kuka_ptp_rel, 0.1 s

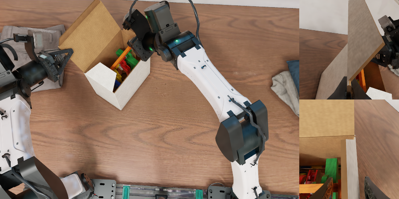R joints 34 126 114 -35 -17 -15, 462 116 201, 39 60 -70, 83 -56 -2, 34. L joints 30 84 60 -17 67 5, 375 289 270, 71 -65 -26, -44 -71 55, 3. Camera 48 39 921, 29 2 -96, 6 -100 0

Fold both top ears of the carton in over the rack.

R: PTP_REL {A1 -0.12, A2 -0.01, A3 -0.04, A4 0.04, A5 -0.09, A6 -0.18}
R: GRIP(36.0)
L: PTP_REL {A1 0.04, A2 0.00, A3 0.00, A4 -0.02, A5 0.04, A6 0.05}
L: GRIP(0.0)
